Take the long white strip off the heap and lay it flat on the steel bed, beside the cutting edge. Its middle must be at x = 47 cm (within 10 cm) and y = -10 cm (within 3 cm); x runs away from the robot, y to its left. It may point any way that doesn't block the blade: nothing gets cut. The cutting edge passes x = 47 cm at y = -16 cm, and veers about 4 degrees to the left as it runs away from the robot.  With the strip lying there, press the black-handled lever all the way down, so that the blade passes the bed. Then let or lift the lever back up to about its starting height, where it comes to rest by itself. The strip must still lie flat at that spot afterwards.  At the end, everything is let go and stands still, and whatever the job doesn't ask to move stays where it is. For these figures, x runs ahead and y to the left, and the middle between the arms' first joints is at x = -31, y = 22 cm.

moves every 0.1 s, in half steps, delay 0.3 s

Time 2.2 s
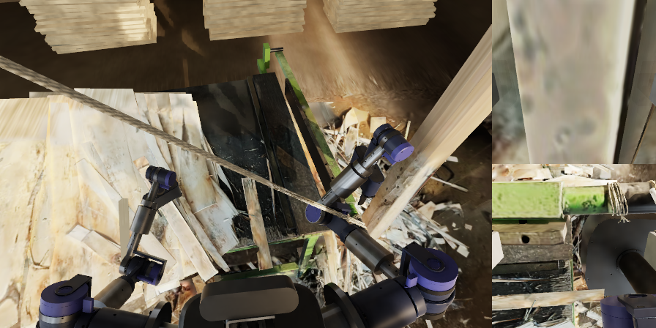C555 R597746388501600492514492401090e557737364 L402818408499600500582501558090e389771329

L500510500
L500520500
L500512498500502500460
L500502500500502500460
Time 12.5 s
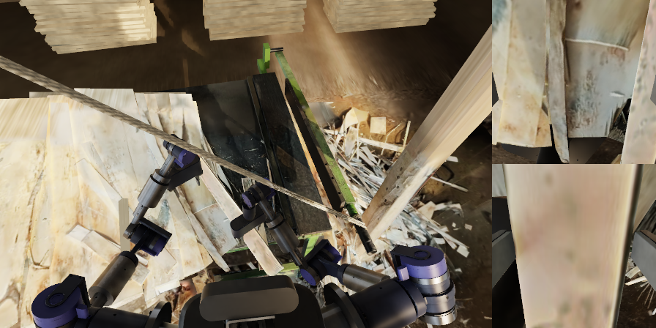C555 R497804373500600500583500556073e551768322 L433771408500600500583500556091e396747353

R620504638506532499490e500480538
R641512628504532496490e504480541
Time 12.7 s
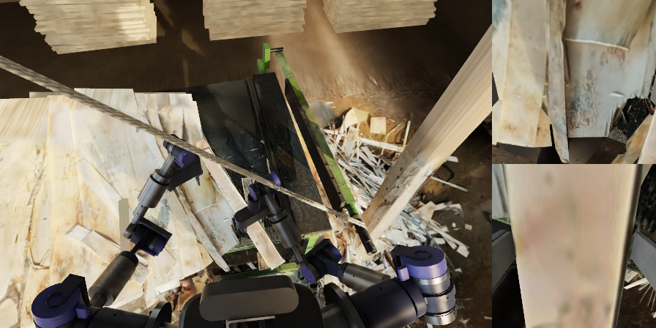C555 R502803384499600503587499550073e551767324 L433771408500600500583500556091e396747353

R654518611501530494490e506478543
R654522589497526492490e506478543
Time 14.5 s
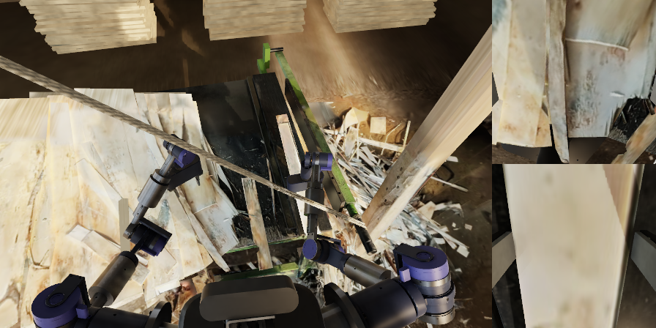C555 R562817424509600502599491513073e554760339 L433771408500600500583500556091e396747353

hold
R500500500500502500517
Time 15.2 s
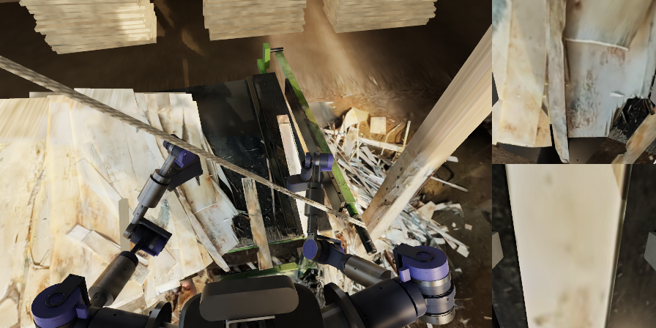C555 R562818424509600502599491512090e555760339 L433771408500600500583500556091e396747353

hold
hold
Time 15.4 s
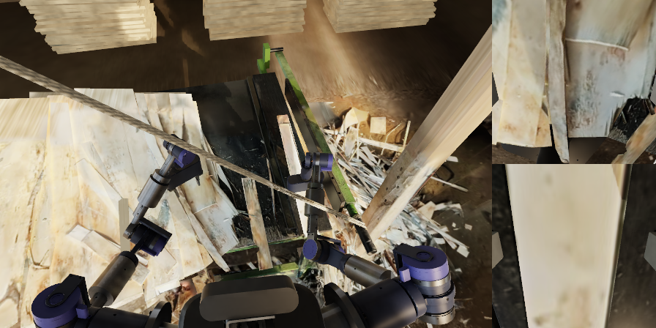C555 R562818424509600502599491512090e555760339 L433771408500600500583500556091e396747353

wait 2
R502498498500500498500e500500500
R507488489501500492500e501504492
R514474477502502482500e499512484
R517462465504506474500e498516474
R516450453507506470500e497522464
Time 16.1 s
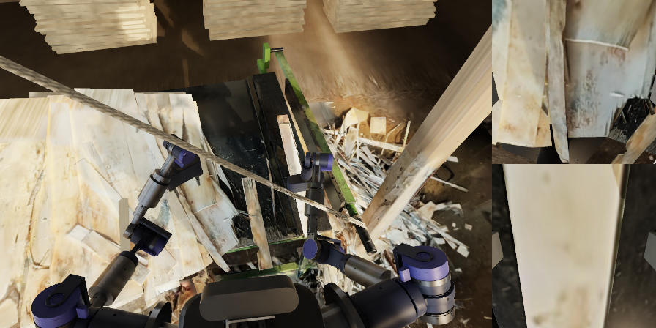C555 R563817424510599502599490512090e555761338 L433771408500600500583500556091e396747353

R511438443509508467500e498524458
R504428434515510463500e500528452
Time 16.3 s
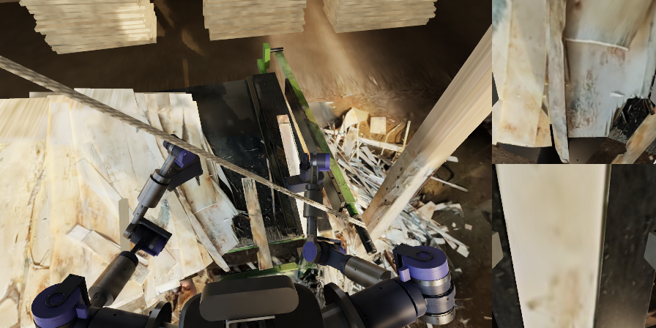C555 R565814421518598502598482510090e554762336 L433771408500600500583500556091e396747353

R495420423519510464500e503530446
R484418412523512468500e505530442
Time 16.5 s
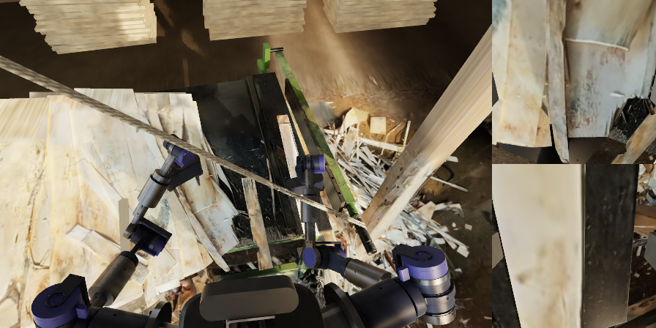C555 R566810417526596504596474508090e554764334 L433771408500600500583500556091e396747353

R475420403529512473500e506528440
R470424393530510477500e510528439
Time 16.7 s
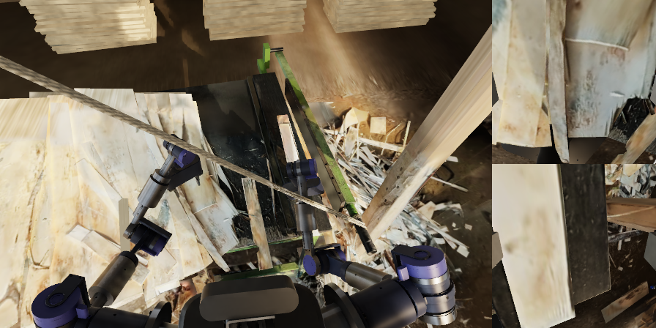C555 R567802411539592508592461502090e554767329 L433771408500600500583500556091e396747353

R466432386532510483500e510526441
R466442386531510491500e511522445
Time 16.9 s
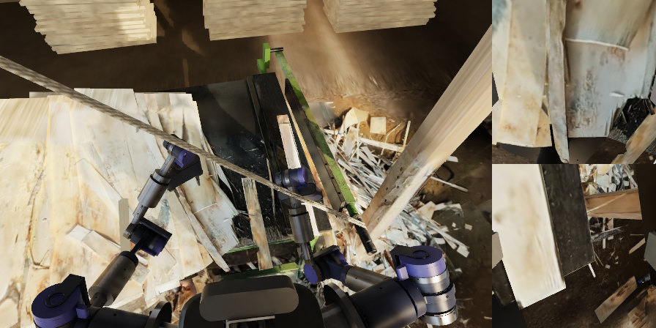C555 R565791399553584515585448491090e555770321 L433771408500600500583500556091e396747353

R468454387529508495500e513520449
R472464393526506498500e512518453
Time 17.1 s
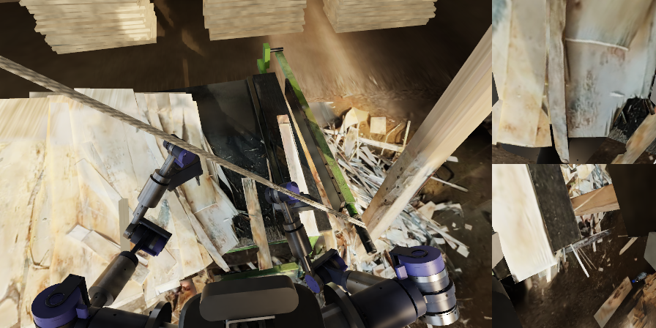C555 R562783387560577522580443481090e556773315 L433771408500600500583500556091e396747353

R479472406524504502500e512514459
R485480422518502504500e511510467
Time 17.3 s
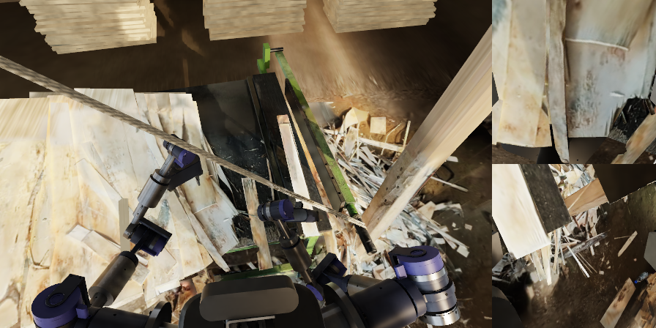C555 R558777375563572528577443472090e557776310 L433771408500600500583500556091e396747353

R489488443512502503500e508508477
R493494467508502503500e505504486
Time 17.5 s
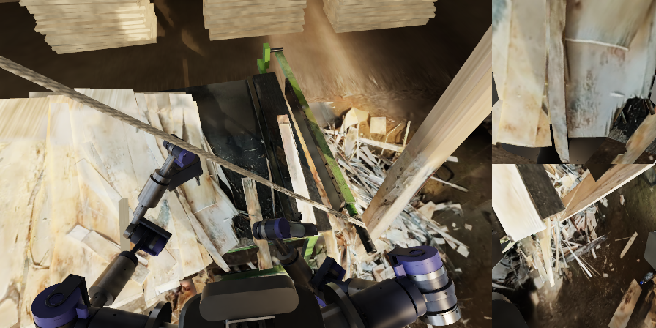C555 R555773364564569533576446464090e558777305 L433771408500600500583500556091e396747353

R497498488e503502494
hold
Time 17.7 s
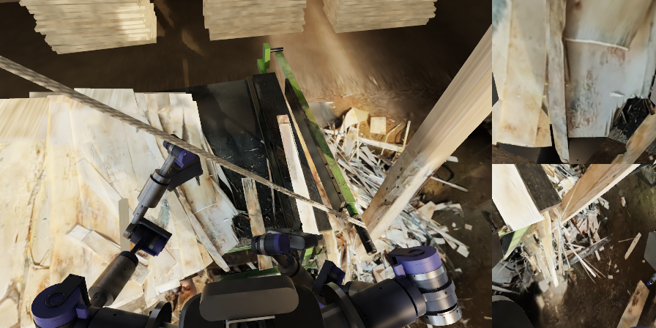C555 R554772358564568536577449461090e559778302 L433771408500600500583500556091e396747353

hold
hold
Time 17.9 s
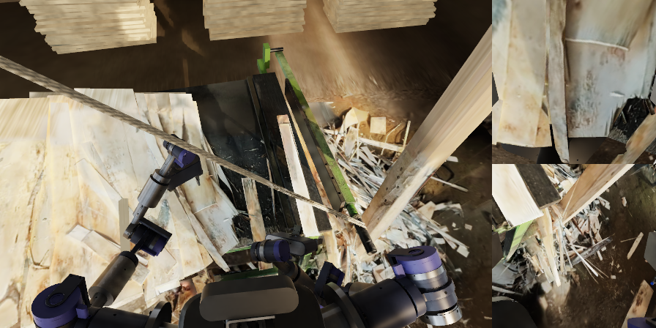C555 R553771354563567538577451459090e559779301 L433771408500600500583500556091e396747353

hold
R506502501e503502494
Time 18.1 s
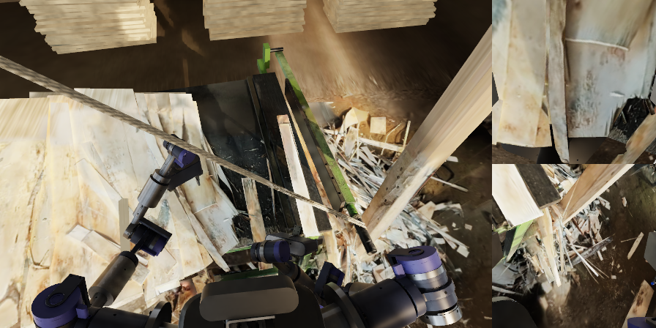C555 R553771354563567538577451459090e559779301 L433771408500600500583500556091e396747353

R520506502501500494500e510506477
R540512504501500486500e520512454
R560518504502502480500e528514432
R580518501500502474500e536514413
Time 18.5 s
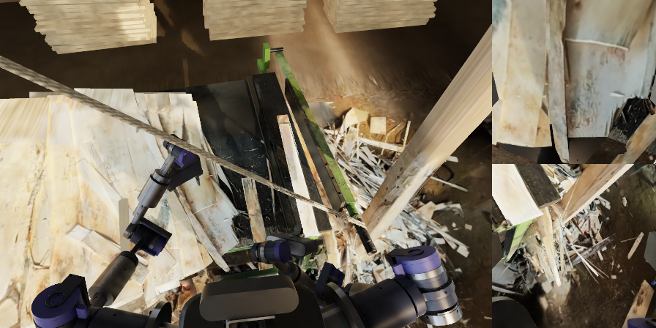C555 R554771354564567538577451459090e560779299 L433771408500600500583500556091e396747353

R597516497497500468500e544508398
R607512492496496459500e551502382
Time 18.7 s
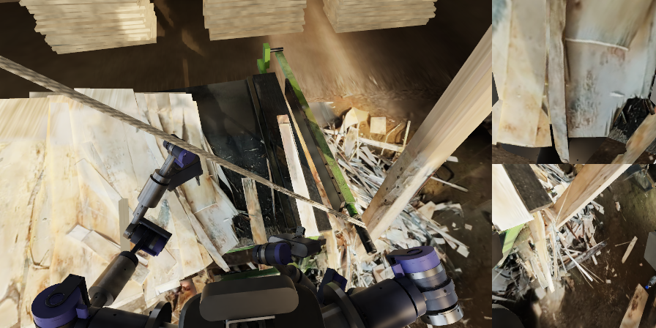C555 R559772354567563539574447458090e562780293 L433771408500600500583500556091e396747353

R614504486494492451500e556492371
R614496482491488447500e559478365
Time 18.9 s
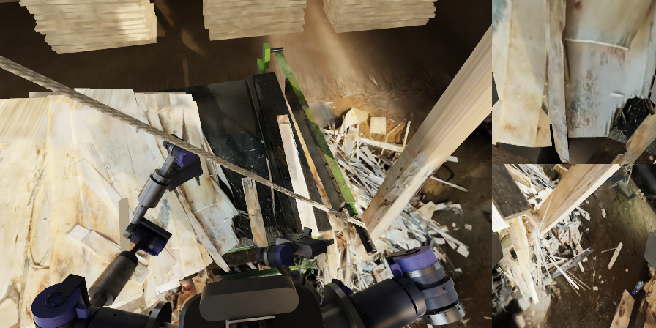C555 R565774355572557539569442457090e565781287 L433771408500600500583500556091e396747353

R608488482487484445500e557466365
R596482481481480442500e557452367
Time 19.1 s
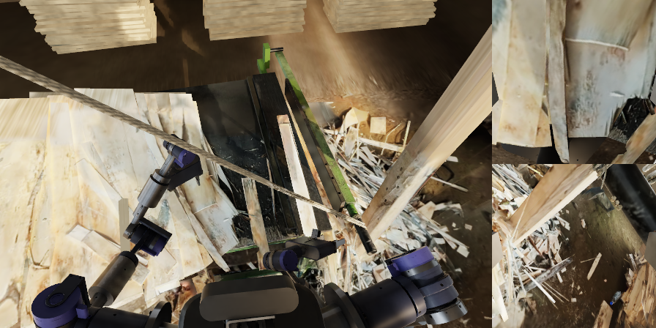C555 R580775354581543540558429459090e571781271 L433771408500600500583500556091e396747353

R578480483477474442500e554442372
R560482485475472443500e549432382
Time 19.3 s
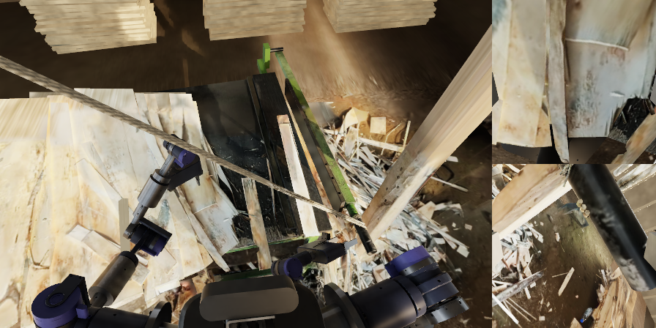C555 R589774353585531542548420463090e576780261 L433771408500600500583500556091e396747353

R543488488473470445500e544428396
R529496491470470451500e539428409
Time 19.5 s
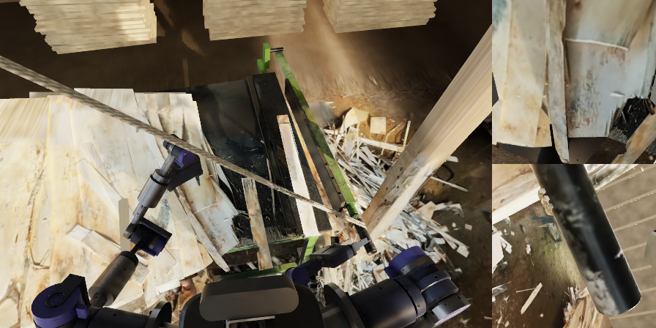C555 R601771351586512549528408474090e583773244 L433771408500600500583500556091e396747353

R517502490472474459500e531432427
R509506491477478468500e521442444
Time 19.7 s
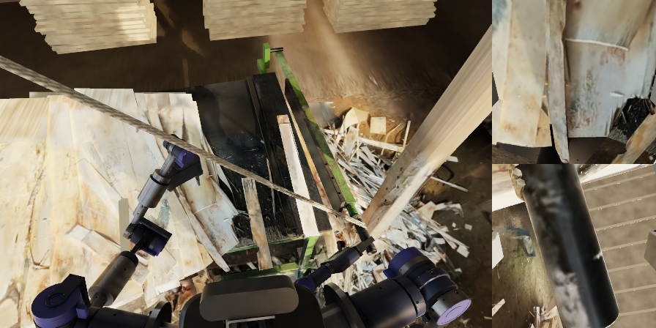C555 R605769351583502555514403481090e587768235 L433771408500600500583500556091e396747353

R503508492482484476500e516456459
R503508494487490485500e510474477
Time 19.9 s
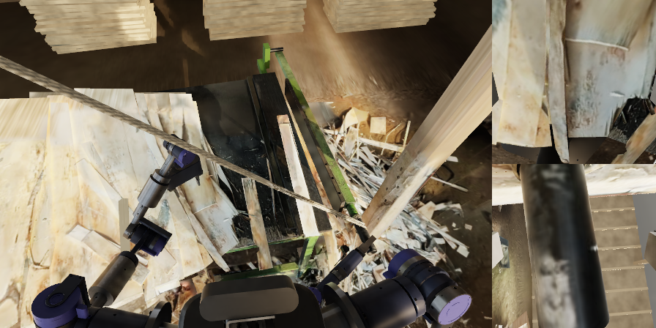C555 R609769350574492566494400495090e592759223 L433771408500600500583500556091e396747353

R500504498495496493500e505488490
hold
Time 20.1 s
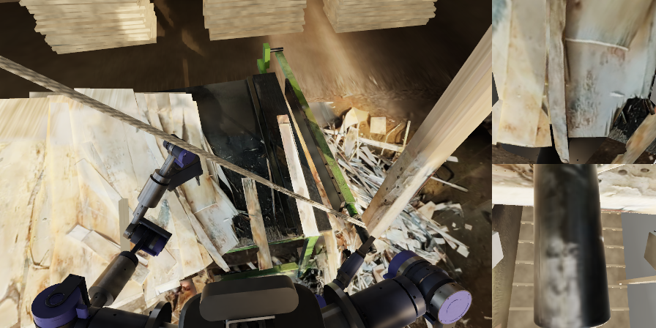C555 R609769349569490571485401500090e593754218 L433771408500600500583500556091e396747353

hold
hold
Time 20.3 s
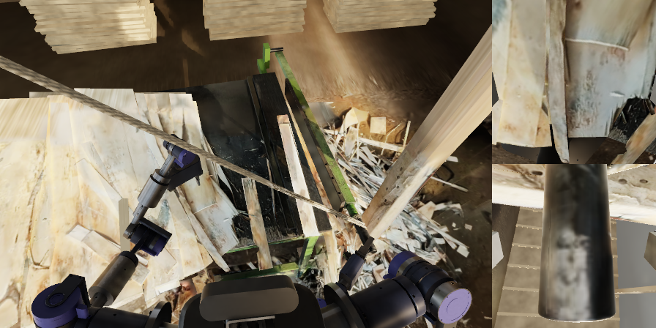C555 R610770348566490575479402505090e595751216 L433771408500600500583500556091e396747353

hold
R500500500500500500460
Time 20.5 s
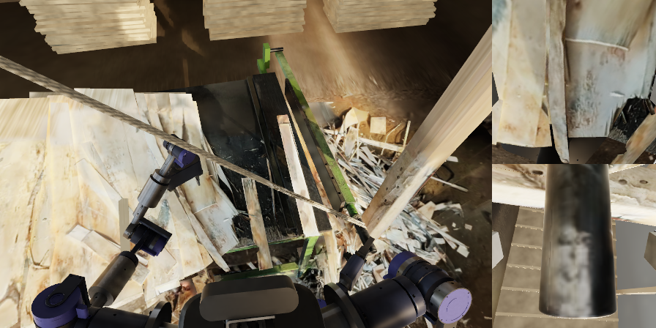C555 R610770348565490575479402505090e595751215 L433771408500600500583500556091e396747353

R500500500500500500460
R500500500500500500470
R500500500500500500487
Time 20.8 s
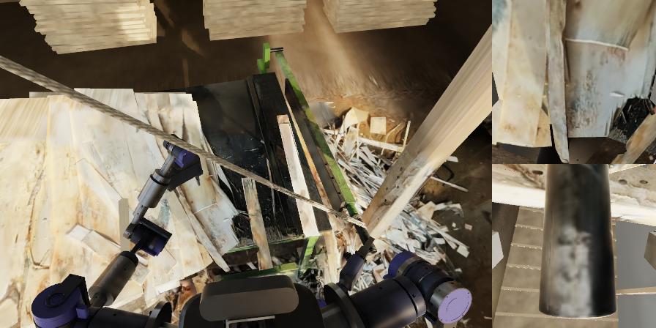C555 R610770348565490575479402505081e595751215 L433771408500600500583500556091e396747353

R502500500500500500495
hold
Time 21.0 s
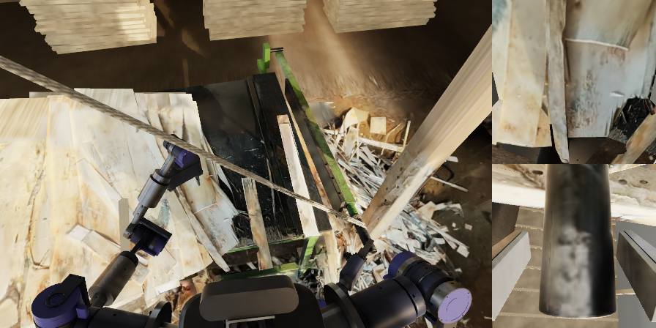C555 R610770348565490575479402505051e595751215 L433771408500600500583500556091e396747353

hold
hold
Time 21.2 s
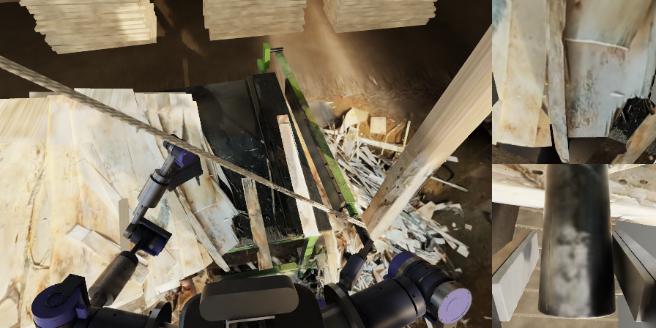C555 R610770348566490575479402505043e595751215 L433771408500600500583500556091e396747353

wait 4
R500510500502502504500e500506504
R502542498503506514500e502524518
R504580498504512526500e508546539
R504614498505518535500e511566559
